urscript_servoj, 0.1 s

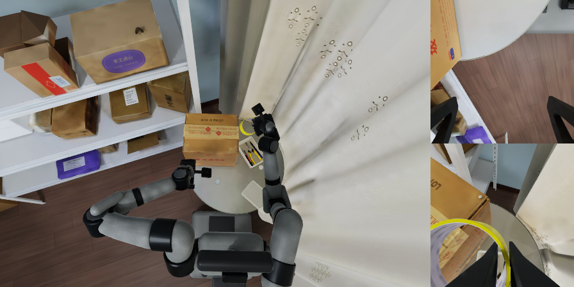R joints -9 7 -8 -126 -51 72 -74, 570 -138 343, 63 37 -69, 57 -82 8, 11. L joints -53 74 -74 -142 -6 58 -57, 303 176 265, 1 -1 -100, -100 1 -1, 89. Camera 75 49 1333, 35 0 -94, 1 -100 0
servoj([-0.1550, 0.1142, -0.1311, -2.2003, -0.8948, 1.2592, -1.2883]) # right
rq_move(225) # right
servoj([-0.9266, 1.2840, -1.2930, -2.4825, -0.1127, 1.0161, -0.9883]) # left
rq_move(3) # left

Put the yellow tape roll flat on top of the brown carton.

servoj([-0.3282, 0.0837, -0.2752, -2.0505, -0.9578, 1.3414, -1.3820]) # right
rq_move(255) # right
